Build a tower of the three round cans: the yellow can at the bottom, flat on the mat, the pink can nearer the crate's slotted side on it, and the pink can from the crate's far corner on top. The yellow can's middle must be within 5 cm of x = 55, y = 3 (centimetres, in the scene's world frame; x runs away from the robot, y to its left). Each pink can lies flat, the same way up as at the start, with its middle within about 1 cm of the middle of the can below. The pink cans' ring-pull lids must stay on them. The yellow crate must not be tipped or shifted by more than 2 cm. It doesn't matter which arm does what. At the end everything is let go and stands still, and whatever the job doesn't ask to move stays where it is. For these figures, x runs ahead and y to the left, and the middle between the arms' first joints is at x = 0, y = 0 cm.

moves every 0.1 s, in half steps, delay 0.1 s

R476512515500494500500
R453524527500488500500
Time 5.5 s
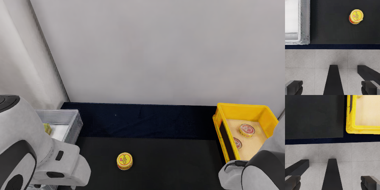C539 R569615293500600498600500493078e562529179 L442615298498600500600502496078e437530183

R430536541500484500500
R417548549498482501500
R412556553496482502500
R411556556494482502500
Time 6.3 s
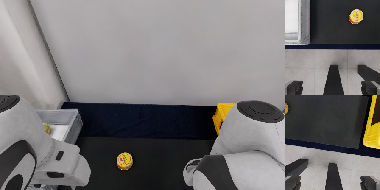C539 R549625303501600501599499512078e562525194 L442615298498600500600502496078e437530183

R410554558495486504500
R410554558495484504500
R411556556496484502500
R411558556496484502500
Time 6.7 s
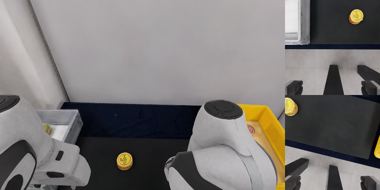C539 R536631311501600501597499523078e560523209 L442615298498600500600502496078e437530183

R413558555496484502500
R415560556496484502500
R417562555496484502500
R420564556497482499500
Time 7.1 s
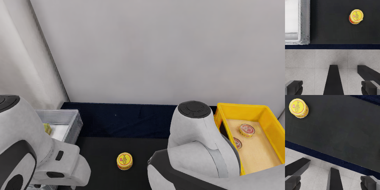C539 R525637317499600500595501530078e558524221 L442615298498600500600502496078e437530183

R422568555499482498500
R422570555499482498500
R422570555499484498500
R421572554499488498500
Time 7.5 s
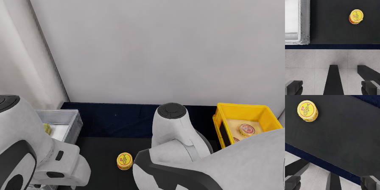C539 R515645323499600500592501539078e555527234 L442615298498600500600502496078e437530183

R421574554499492498500
R421574554499494498500
R423578553
R424578552499496498500
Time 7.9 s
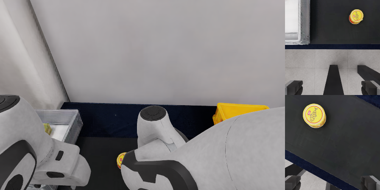C539 R504653329499600500590501544078e551533246 L442615298498600500600502496078e437530183

R426580551499496498500
R432578549499496498500
R439572546
R450564541499498498500
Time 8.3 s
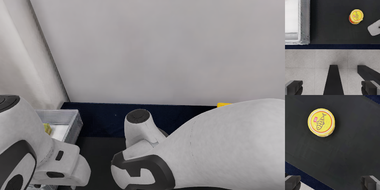C539 R494662335499600499588501547078e546540256 L442615298498600500600502496078e437530183

R459554537
R468546531501498497500
R474538526
R482528519
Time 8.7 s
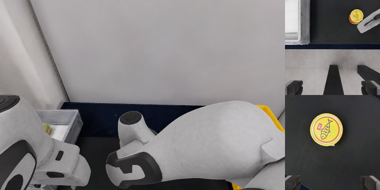C539 R488669339498600498588502548078e543546263 L442615298498600500600502496078e437530183

R485526515
R487524514
R487526514
R485528515503500497500
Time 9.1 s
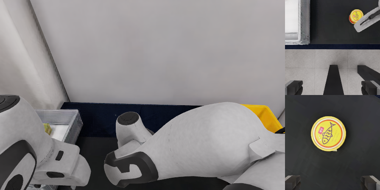C539 R486671340498600499587502549078e541548265 L442615298498600500600502496078e437530183

R484530513
R486526513
R490522511
R493518509
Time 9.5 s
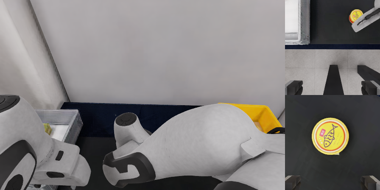C539 R484672341499600499587502549078e540550266 L442615298498600500600502496078e437530183

R495516509
R497516508
R496514506
R497512503
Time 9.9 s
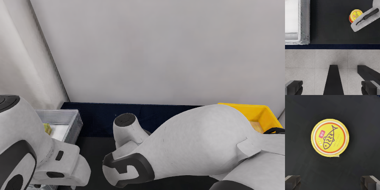C539 R484673342500600499587501549078e540551266 L442615298498600500600502496078e437530183

R497506503
hold
hold
R502496499
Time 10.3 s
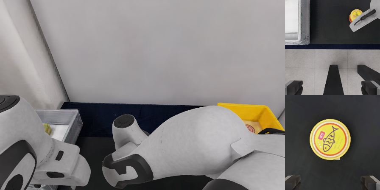C539 R484675342500600500587500549078e539552267 L442615298498600500600502496078e437530183

R502496499
R503496497
R503496497
R503496497
R503498497
R503498497
R503498497
R495510504
R490522513
R487532516
R483540522
R481544526
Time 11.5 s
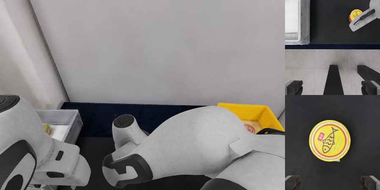C539 R483676343500600500587500549078e538553268 L442615298498600500600502496078e437530183

R480546528
R480544530
R480542530
R482532525
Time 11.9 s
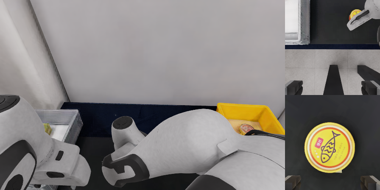C539 R482681345500600500587500549078e537557271 L442615298498600500600502496078e437530183

R482528525
R484522524
R485518522
R487518521
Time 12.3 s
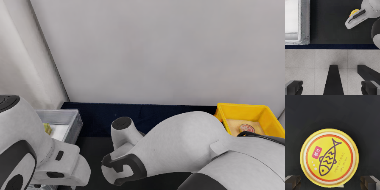C539 R480684348500600500587500549078e536561273 L442615298498600500600502496078e437530183

R487518521
R486518519
R488518518
R487516516
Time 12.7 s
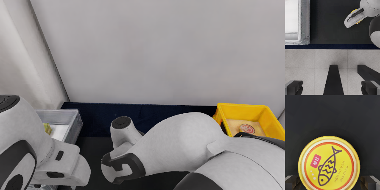C539 R479685350499600501587500549078e535562274 L442615298498600500600502496078e437530183

R490514513
R491512510
R495510509
R496510506
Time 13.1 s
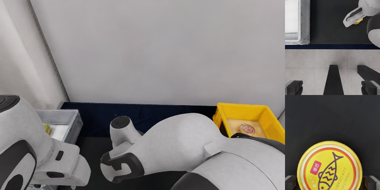C539 R478685351499600501587500549078e535564274 L442615298498600500600502496078e437530183

R496510506
R496510506
R496508506
R495506504
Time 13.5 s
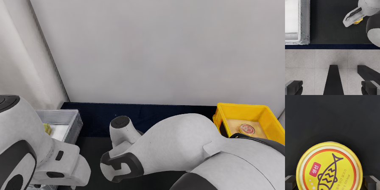C539 R478686351500600500587500549078e534564275 L442615298498600500600502496078e437530183

R497504503
hold
hold
hold
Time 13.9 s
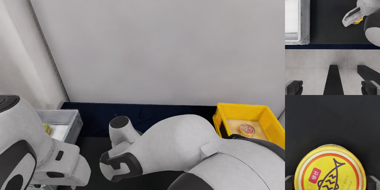C539 R478687352500600500587500549078e534566275 L442615298498600500600502496078e437530183

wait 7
R501498497500498500495
R501498497500498500495
R501498497500498500493
R501498497498498501493
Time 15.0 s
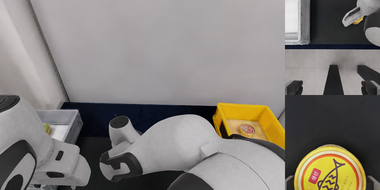C539 R478687352500600500587500549073e534566275 L442615298498600500600502496078e437530183

R501498497498500501495
R501498497498500501495
R507476497498500501506
R511456495
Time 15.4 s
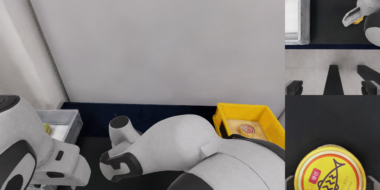C539 R478687352500600500587500549073e534565275 L442615298498600500600502496078e437530183

R540424492
R567398489
R593418479
R607450471
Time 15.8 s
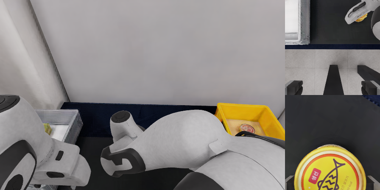C539 R482679353502600500587498549073e536561273 L442615298498600500600502496078e437530183

R604484464
R568500466498502505500
R543520473499502507500
R525528478501502508500
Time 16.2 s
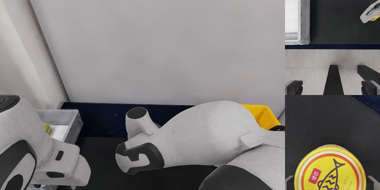C539 R497676351503600499587498549073e543554271 L442615298498600500600502496078e437530183

R522530484501500508500
R518526490503502507500
R515526496502502506500
R511526500502502506500
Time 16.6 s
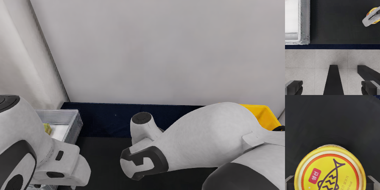C539 R500680348503600499587499550073e544554271 L442615298498600500600502496078e437530183

R507528501502502506500
R505526502502502506500
R503526503502502506500
R502526504502500506500
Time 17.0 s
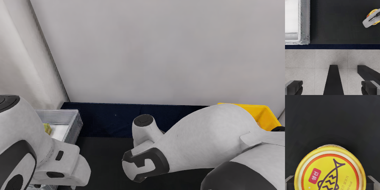C539 R501682348503600498587499549073e544555272 L442615298498600500600502496078e437530183

R502528504502500506500
R501524506502500506500
R501520506502502506500
R499514509504502505500
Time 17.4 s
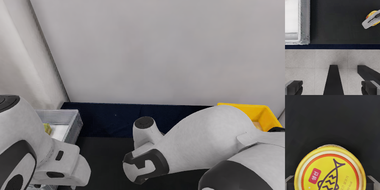C539 R502685347502600498587499550073e544556272 L442615298498600500600502496078e437530183

R499510509504502505500
R499508509504502505500
R499508507504502505500
R498508505
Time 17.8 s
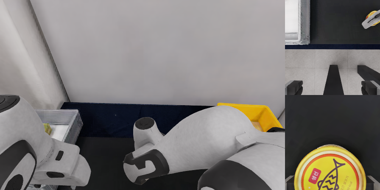C539 R502685348502600499587499549073e544556273 L442615298498600500600502496078e437530183

R499508503
R500506500
hold
hold
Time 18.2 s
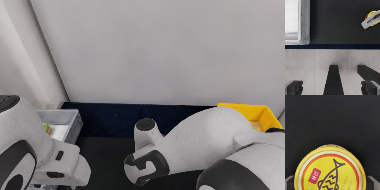C539 R502687348500600500587500549073e544557273 L442615298498600500600502496078e437530183

hold
R497496499
R497496499
R497496499
R497496499
R497496499
R499496498
R499496498498500501514
R500496500498500501505
hold
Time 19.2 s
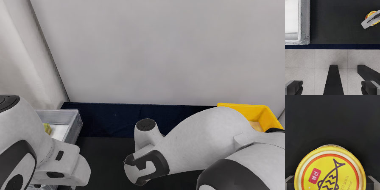C539 R502687348500600500587500549074e544557274 L442615298498600500600502496078e437530183

hold
hold
hold
hold
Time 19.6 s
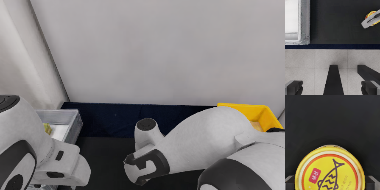C539 R502687349500600500587501549075e544557274 L442615298498600500600502496078e437530183

hold
hold
hold
hold
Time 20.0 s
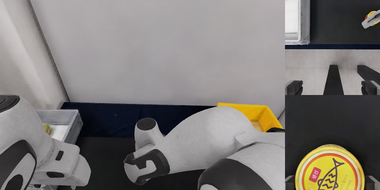C539 R502686348500600499587501549075e544557273 L442615298498600500600502496078e437530183

hold
R505490491
R511478480
R514464472
R520452465
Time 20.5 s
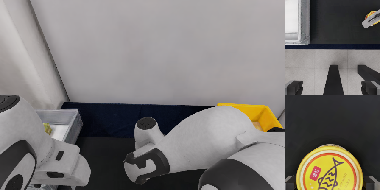C539 R502685348500600499587501549075e545556273 L442615298498600500600502496078e437530183

R540426466500496500500
R558406468502494499500
R579414481502490499500
R594432490503486501500
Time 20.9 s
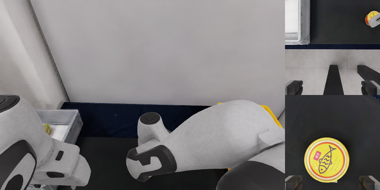C539 R506676347500600499586501551075e548550268 L442615298498600500600502496078e437530183

R599454497501484502500
R598472501501484502500
R595478503500484500500
R591478504500484500500
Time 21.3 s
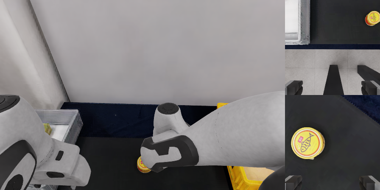C539 R521667349499600500582501558075e555543263 L442615298498600500600502496078e437530183

R587476506501484502500
R587472506501484502500
R587472506503484501500
R587470506503484501500
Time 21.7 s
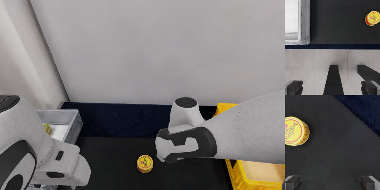C539 R535664352499600500576501565075e561542262 L442615298498600500600502496078e437530183

R587470506503484501500
R586472507500484500500
R586472509500484500500
R585472511500484500500
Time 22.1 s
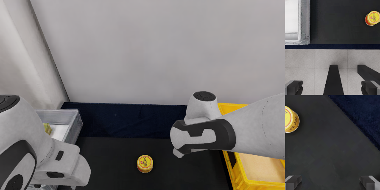C539 R549659354498600500570501571075e566540260 L442615298498600500600502496078e437530183

R586470518503484501500
R585472520503484501500
R586474522503484501500
R586476524501484502500
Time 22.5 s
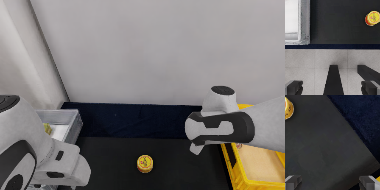C539 R563655356498600500563501577075e570539258 L442615298498600500600502496078e437530183

R588480523501484502500
R589484525501484502500
R589488525503484501500
R592496526503484501500
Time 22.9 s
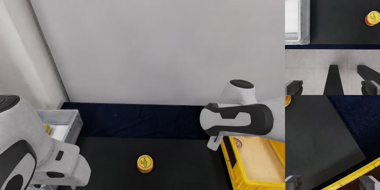C539 R579650359497600501555501584075e575539257 L442615298498600500600502496078e437530183

R592502526501484502500
R593508530501486502500
R594516531501486502500
R596524535501484502500
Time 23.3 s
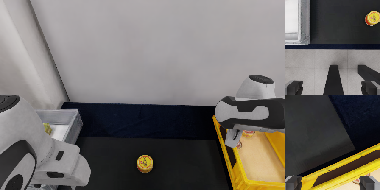C539 R591647360497600501548501588075e579539257 L442615298498600500600502496078e437530183

R596528535501484502500
R595542538501484502500
R591554539501484502500
R587564541500484500500
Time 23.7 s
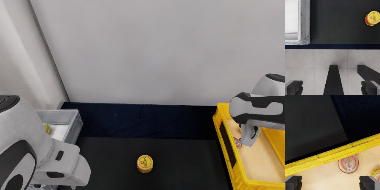C539 R605649363496600502540500592075e584543259 L442615298498600500600502496078e437530183

R575580542500486500500
R564590542500488500500
R552590539499490498500
R542582536499494498500
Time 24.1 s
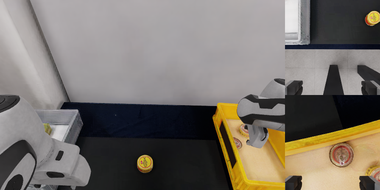C539 R615657366494600501533501594075e590550264 L442615298498600500600502496078e437530183

R534572533500494496500
R530562529502496495500
R526554526501496493500
R525548522501496493500
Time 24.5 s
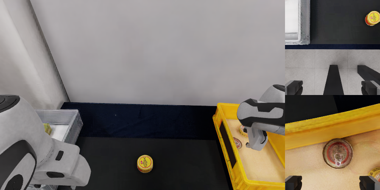C539 R618665369492600500531502595075e593556269 L442615298498600500600502496078e437530183

R522544521503496492500
R521542519503496492500
R521540519503496492500
R520536517502498490500
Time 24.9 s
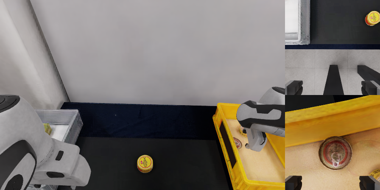C539 R619668370491600500530502595075e594559270 L442615298498600500600502496078e437530183

R520536517501498491500
R520536515501498491500
R517534514501498491500
R516530513501498491500
